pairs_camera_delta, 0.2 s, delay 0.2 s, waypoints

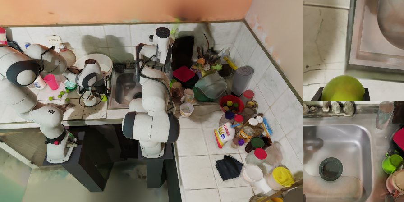R 39 -264 1206, -3 16 99, 100 -3 3, 88. L -353 -21 1376, 4 61 79, 99 -15 6, 44. Camera 1189, 0 -62 -78

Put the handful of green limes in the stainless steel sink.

L: position x=+70 y=+20 z=+10 rotation rx=-0.9 ry=+0.6 rz=+2.5 grip=-40
